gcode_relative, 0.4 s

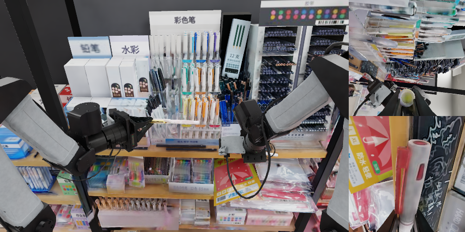R 361 -209 13, 57 -10 -81, 82 3 58, 16. L 320 108 161, 69 -72 -11, 15 -1 99, 12. Camera -251 -6 570, 83 5 -56, 5 -100 -3

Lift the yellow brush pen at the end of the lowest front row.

T1 G91 G1 X1.5 Y-1.2 Z-10.2 A-0.4 B1.0 C-0.2 S9.1
T2 G91 G1 X0.2 Y0.0 Z0.3 A0.0 B0.0 C0.0 S4.9
